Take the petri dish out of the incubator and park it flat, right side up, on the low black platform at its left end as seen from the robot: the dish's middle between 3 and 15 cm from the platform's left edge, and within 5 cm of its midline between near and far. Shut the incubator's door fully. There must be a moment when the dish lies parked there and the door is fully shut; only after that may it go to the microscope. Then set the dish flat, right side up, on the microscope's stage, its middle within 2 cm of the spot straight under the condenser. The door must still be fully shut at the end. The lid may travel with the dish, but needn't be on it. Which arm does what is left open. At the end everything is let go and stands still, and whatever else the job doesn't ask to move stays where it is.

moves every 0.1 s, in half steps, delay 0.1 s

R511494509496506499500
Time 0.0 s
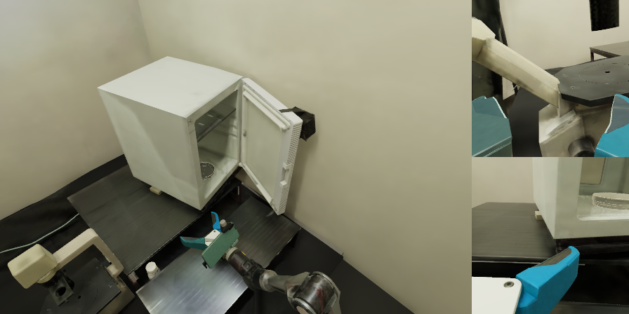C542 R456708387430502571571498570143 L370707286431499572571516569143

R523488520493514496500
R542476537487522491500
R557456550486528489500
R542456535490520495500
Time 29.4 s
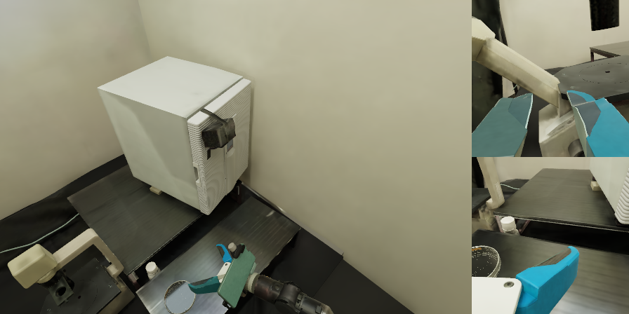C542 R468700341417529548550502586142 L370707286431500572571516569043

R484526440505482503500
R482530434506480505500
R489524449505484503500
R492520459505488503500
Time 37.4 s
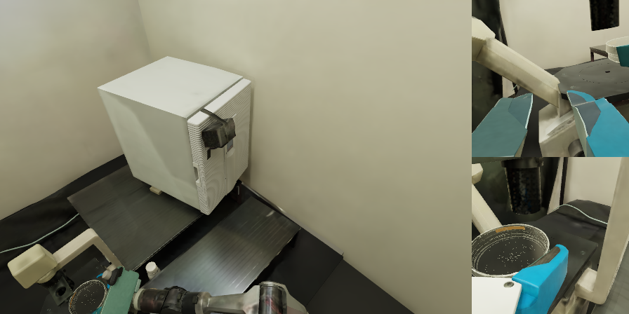C542 R382702318404522515515496599113 L370707286431500572571516569043

R436532517501500496490
R450532515
R460532512
R467530510
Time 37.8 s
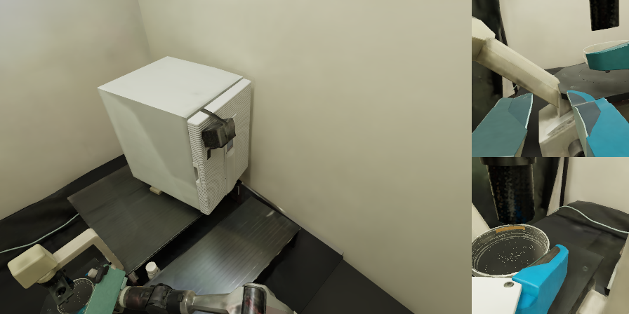C542 R372704321404522515514495599113 L370707286431500572571516569043

R471530509
R479528506
R487530504
R492532502
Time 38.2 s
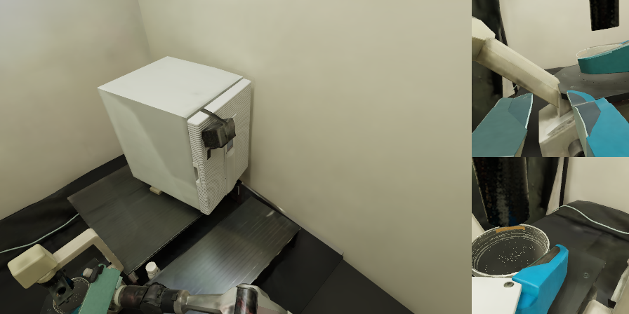C542 R368706322404522515514495599113 L370707286431500572571516569043

R496534499
R496534501
R498534501
R498532499
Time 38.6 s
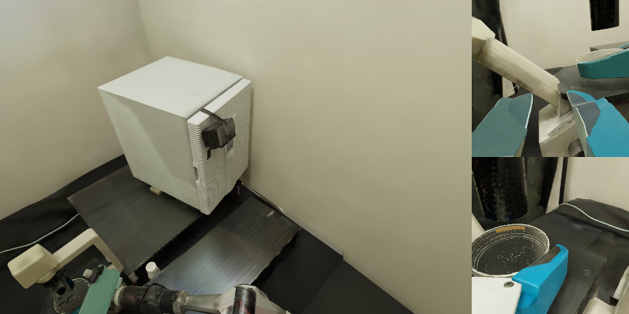C542 R367708322404523515514495599113 L370707286431500572571516569043

R498530499
R498526499
R499524498
R499522498
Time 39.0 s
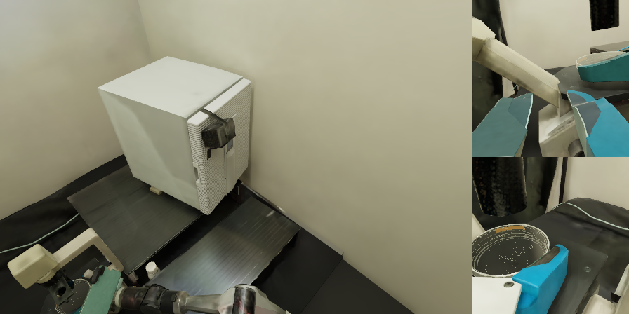C542 R367710322404523515515495599113 L370707286431500572571516569043

R499522498
R498518499
R499512498
R499510498
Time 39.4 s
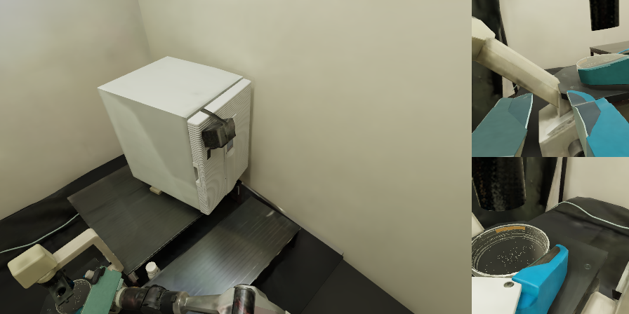C542 R367711322404523515515495599113 L370707286431500572571516569043

R499510498
R499510498
R499510498
R499508498
R499508498
R499508498
R499508498
R499508498
R500506500
R500506500
R500506500
R500506500
R502506499
R502504499
R499506498
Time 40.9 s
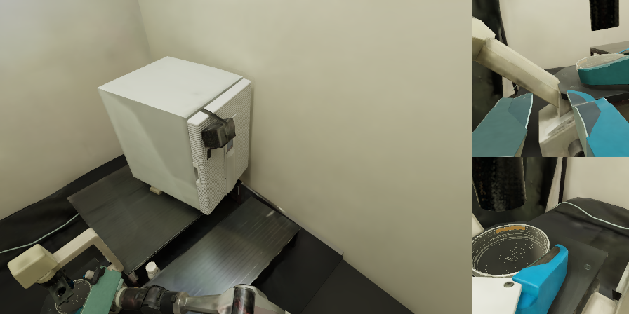C542 R367711322404522515515495599113 L370707286431500572571516569043

R500504500
R502504499
R500504500500500500517
R500504500500500500517
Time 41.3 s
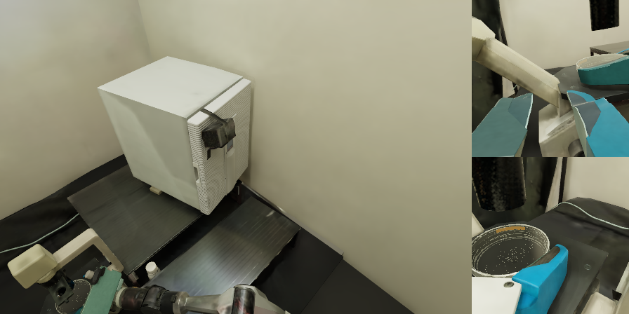C542 R367711322404522515515495599113 L370707286431500572571516569043

R500504500500500500514
hold
R503500503
R503500503
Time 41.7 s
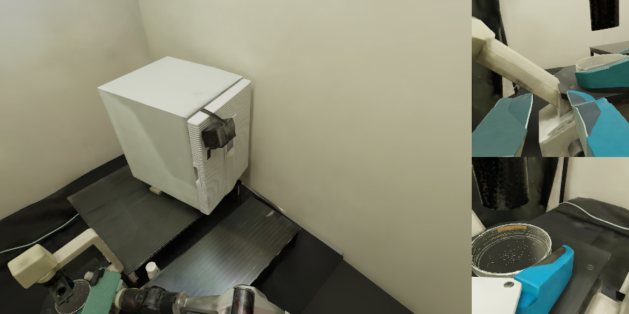C542 R367711322404522515514494599128 L370707286431500572571516569043

R503502503
R525490499
R546480494
R567472488
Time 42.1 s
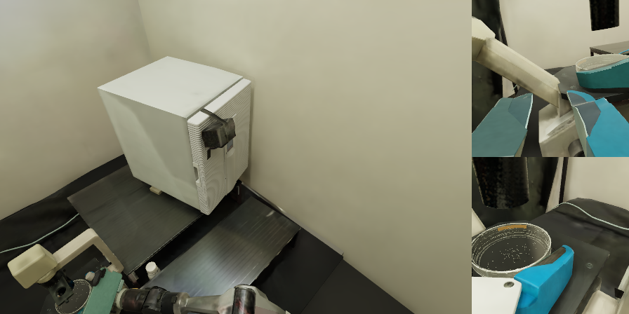C542 R368711322404522515514494599128 L370707286431500572571516569043

R577462485498502499500
R580452482
R573444480
R565438481500500508500
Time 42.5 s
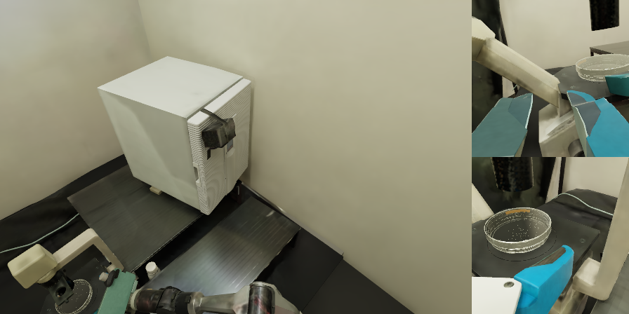C542 R381711320405527516515495599128 L370707286431500572571516569043

R551434483503498510500
R541430484503498511500
R531428485504498513500
R519430488506498513500
